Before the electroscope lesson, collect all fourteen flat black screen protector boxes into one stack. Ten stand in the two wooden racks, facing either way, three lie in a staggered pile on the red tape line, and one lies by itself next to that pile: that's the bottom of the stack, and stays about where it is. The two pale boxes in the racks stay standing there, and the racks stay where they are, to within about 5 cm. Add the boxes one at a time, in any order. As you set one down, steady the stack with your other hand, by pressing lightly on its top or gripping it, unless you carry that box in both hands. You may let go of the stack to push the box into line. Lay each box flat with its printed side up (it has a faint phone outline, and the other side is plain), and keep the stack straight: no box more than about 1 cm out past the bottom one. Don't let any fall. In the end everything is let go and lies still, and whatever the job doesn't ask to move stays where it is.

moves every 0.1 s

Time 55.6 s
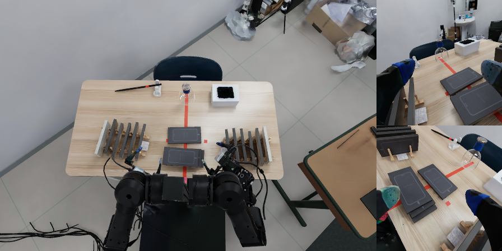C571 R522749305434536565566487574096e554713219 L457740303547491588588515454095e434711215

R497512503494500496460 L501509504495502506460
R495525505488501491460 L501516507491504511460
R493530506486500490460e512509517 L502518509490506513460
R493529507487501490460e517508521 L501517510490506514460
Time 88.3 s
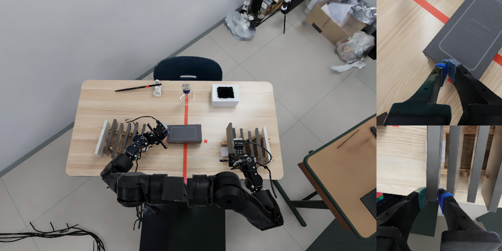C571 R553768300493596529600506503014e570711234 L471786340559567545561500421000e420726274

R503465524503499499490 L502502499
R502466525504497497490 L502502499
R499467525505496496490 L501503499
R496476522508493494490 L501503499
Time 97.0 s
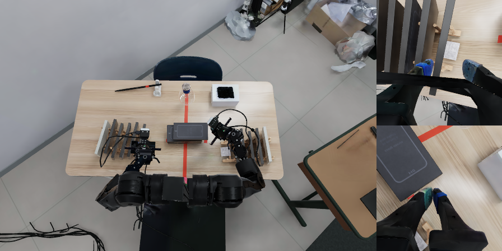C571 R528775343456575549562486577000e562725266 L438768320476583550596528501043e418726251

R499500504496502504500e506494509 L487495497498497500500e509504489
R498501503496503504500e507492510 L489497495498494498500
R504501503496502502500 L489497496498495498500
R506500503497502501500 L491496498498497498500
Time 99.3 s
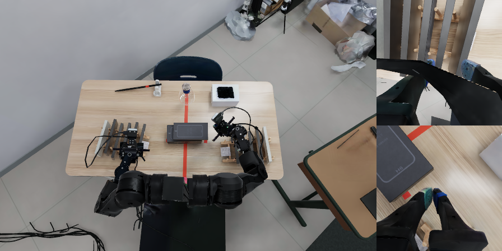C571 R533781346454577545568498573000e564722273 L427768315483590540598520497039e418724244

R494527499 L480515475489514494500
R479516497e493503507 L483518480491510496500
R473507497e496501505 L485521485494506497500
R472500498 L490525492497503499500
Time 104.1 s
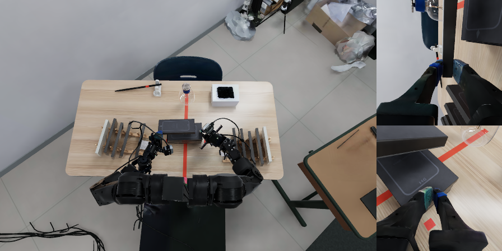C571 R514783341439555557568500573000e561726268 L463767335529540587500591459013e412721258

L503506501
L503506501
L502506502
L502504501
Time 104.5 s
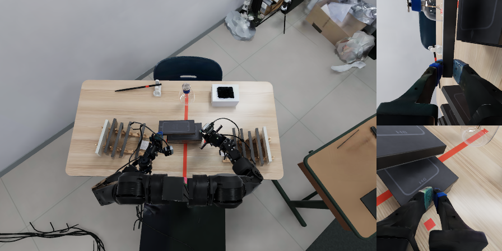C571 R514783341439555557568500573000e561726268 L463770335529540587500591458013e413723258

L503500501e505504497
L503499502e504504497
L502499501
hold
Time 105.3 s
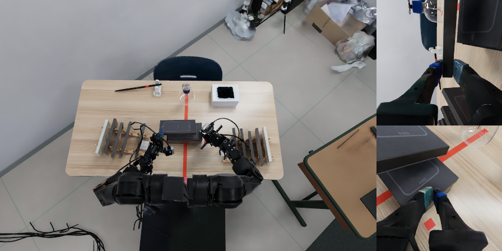C571 R514783341439555557568500573000e561726268 L465770335530539587500591459013e415724257

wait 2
R500501500 L500506499
L500512497501500500490
L500514497
L502512498
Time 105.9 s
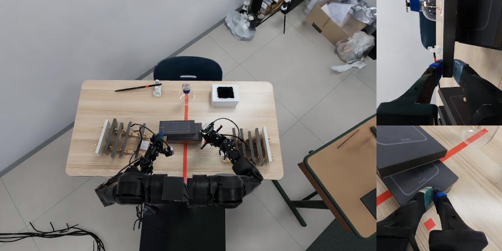C571 R514784341439555557568500573000e561726268 L464773335529538588500592461013e416725257

L502507500
L502505500
L502503499500501499517
L501502499500501500517
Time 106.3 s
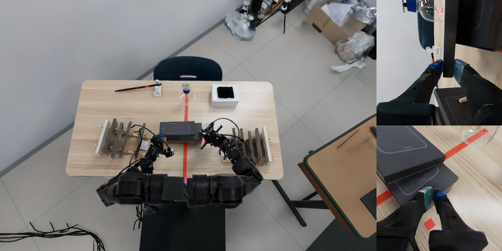C571 R514784341439555557568500573000e561726268 L464775334530538588501592460021e417726257

L501502500500500500530
L500504500500500500518
L501505501500500500526
L501505502500501501518
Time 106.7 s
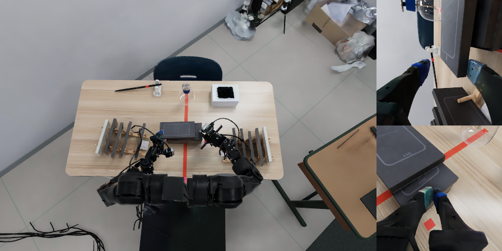C571 R514784341439555557568500573000e561726268 L464777335530537588501592461056e418726257

L501504503500501500526
L501504504500500500517
L501505505499500500523
L501506505499500500515
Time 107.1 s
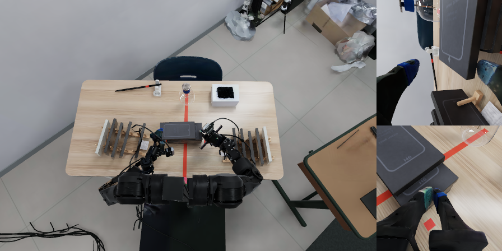C571 R514784341439555557568500573000e561726268 L464778336530537588500592461087e418727258

L488506502499500500508
L476506498
R499489500 L470504497
R499477500 L471503498
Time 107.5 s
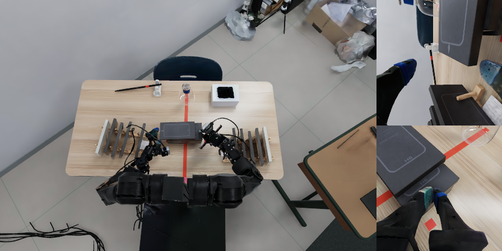C571 R512783340439557555567501574000e562725268 L458779336531536588502592461091e416725258

R512471500500503500500 L482495499494499499500
R531471505501508499500 L490488500491497496500
R531479506501508498500 L496485501494498496500
R530485504499511497540 L496492503490497495460
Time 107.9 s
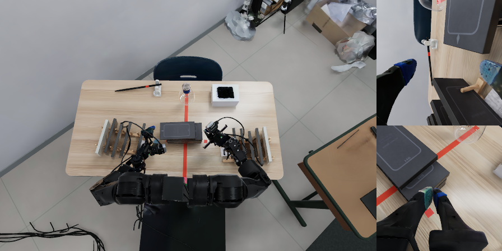C571 R520776339445560558573502568005e568721264 L455775336530544585508587452084e412721258

R535487503496516495540 L496498505485495493460
R542487502495519493534 L497495508485493491460
R541486503496519493514 L498493509486493491460
R540487502496519494500 L499494508485494491460
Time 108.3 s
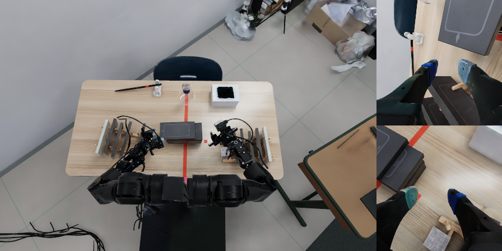C571 R535774338466571562588500548043e572717260 L454776338529560575523572434021e411720259

R540487501496519494500 L499495508485494491470
R538487496496519493500 L498494509485493491487e504505507
R535486492496518493500 L499495508484493491500e506506508
R530487485496517493500 L504495509485493490500
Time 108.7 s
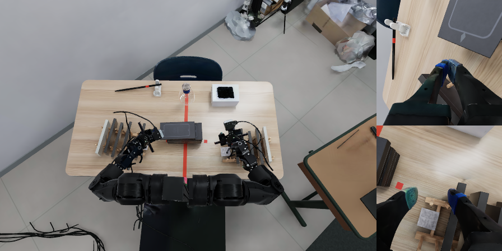C571 R549772334490579561597494523043e575712257 L453775339530573562537551422000e412722262

R527486480496518492500e507488487 L507495508485493490500
R521487474495517492500e506489486 L506494509486493490500
R517487472495515493500 L507494509487494490500
R512488481498509495500 L505496507491496493500
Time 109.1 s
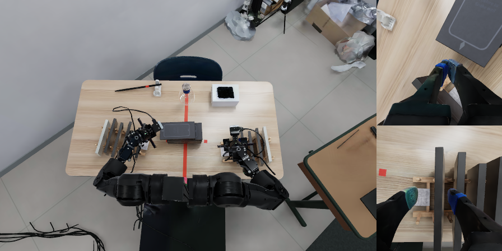C571 R557770323511584553599486502043e577708252 L455774341534580549550529418000e415724267

R511489482498509495500 L505495507491497494500
R512489480498511495500e501495489 L505497505490497493500e499495517
R511489480498510495500e499498487 L505495507491496493500e497493517
R506491491500506498500 L501496504495498497500
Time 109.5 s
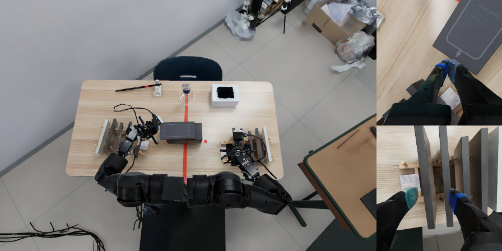C571 R562768314524586545597478491043e578706248 L458774343539582541556514418000e416723272

R502493493500505499500 L498496505497498499500
R504493493500506498500 L499499502495498498500
R503493492500505498500e492509487 L500499502495499497500
R502494494501505499500 L503498502496499497500e497493509
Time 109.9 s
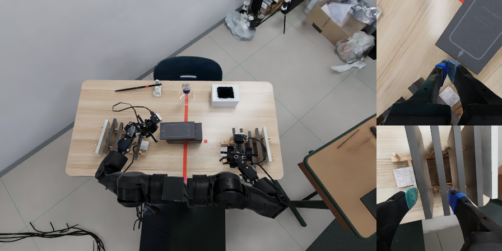C571 R563767309530586540595474484043e576708245 L457773343540584537559507419000e416722275

R501494496501504500500 L502498502497499498500e495492509
R502494497501503499500 L499497502497500499500
R502494498502503499500 L497497504498499499500
R501494497501503500500 L499498503497499499500
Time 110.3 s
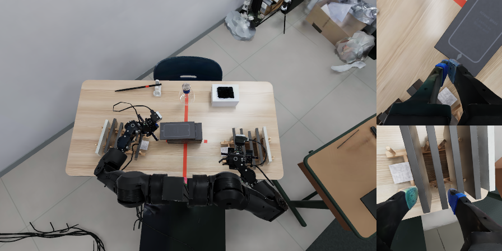C571 R564767306533587537594472481043e574710242 L458773344541585534560503420000e416721277

R502494498501503500500 L500499501497499498500
R501494502502502499500e493508493 L501498501
R500495504e494507495 Le497495503
R498496505503500501500 Le497495503
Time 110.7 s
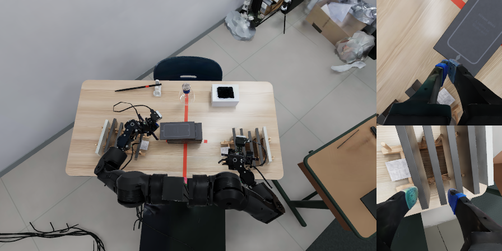C571 R565767305535587535593471479043e572712240 L459773344543584532561500421000e416720278

R499495506503500501500 L498499500
R499495505503500501500 L497498501
R499495505503500501500
R499497504
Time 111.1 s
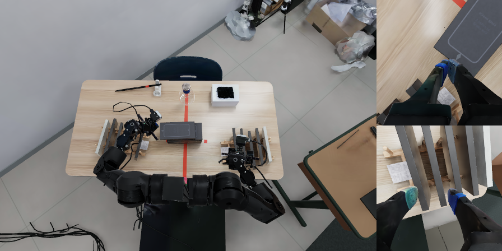C571 R565766306535586537593472478043e572711240 L458773344543584533561500421000e415720278

R499499502
hold
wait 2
R504504492497494502495 L492512504500501501500
R508510484493488505495 L483523508
